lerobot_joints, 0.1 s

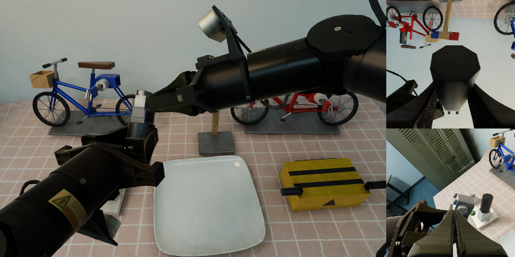R joints 33 92 -77 70 49 -52, 279 69 324, 12 92 -36, 81 -30 -51, 0. L joints -66 57 -36 83 42 73, 253 100 280, 88 -37 -30, 34 93 -16, 36. Camera 15 16 541, 70 1 -72, 0 -100 -2
{"right_j1.pos": 32.6, "right_j2.pos": 91.6, "right_j3.pos": -77.4, "right_j4.pos": 70.3, "right_j5.pos": 49.0, "right_j6.pos": -51.6, "right_grip.pos": 0, "left_j1.pos": -65.8, "left_j2.pos": 57.1, "left_j3.pos": -35.8, "left_j4.pos": 82.6, "left_j5.pos": 42.4, "left_j6.pos": 73.3, "left_grip.pos": 36}

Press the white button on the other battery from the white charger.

{"right_j1.pos": 33.8, "right_j2.pos": 93.5, "right_j3.pos": -78.6, "right_j4.pos": 69.9, "right_j5.pos": 46.7, "right_j6.pos": -51.1, "right_grip.pos": 0, "left_j1.pos": -65.8, "left_j2.pos": 57.1, "left_j3.pos": -35.8, "left_j4.pos": 82.6, "left_j5.pos": 42.4, "left_j6.pos": 73.3, "left_grip.pos": 0}
